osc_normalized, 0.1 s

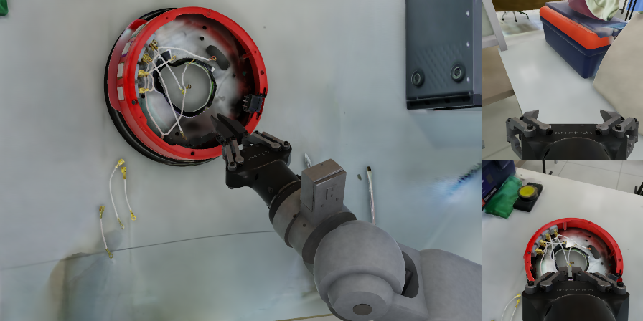R 470 -124 127, 57 20 -80, 33 -94 0, 7. L 298 585 153, 70 -40 -59, -49 -87 2, 102. Camera 435 202 896, -2 -43 -90, 1 -90 43

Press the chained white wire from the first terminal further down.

[-0.064, -0.061, 0.065, -0.005, 0.008, 0.081, 0.03, 0.000, 0.000, 0.000, 0.000, 0.000, 0.000, -1.00]
